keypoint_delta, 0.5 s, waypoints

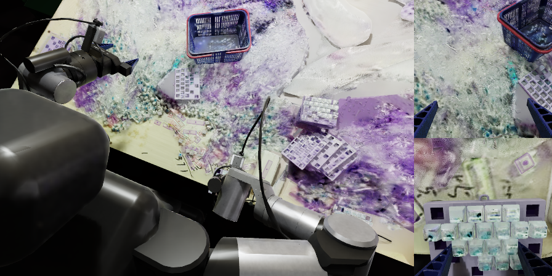R 79 888 25, 5 98 17, 95 0 -30, 71. L -279 705 453, 44 57 69, 85 -2 -52, 103. Camera 925, 0 98 22, 100 0 0

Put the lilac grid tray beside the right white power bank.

R501508499485499505513499496
